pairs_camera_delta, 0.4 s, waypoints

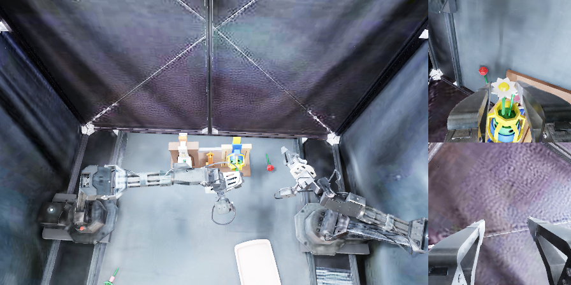R 263 37 1065, -43 -63 64, -59 -34 -73, 51. L 87 165 1128, 55 29 78, -82 33 46, 29. Camera 1267, 1 -44 -90

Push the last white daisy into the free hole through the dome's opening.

R: rotation rx=+0.1 ry=+0.0 rz=+0.0 grip=+1 | L: position x=+0 y=-7 z=+9 rotation rx=-0.1 ry=-0.2 rz=+0.0 grip=-29
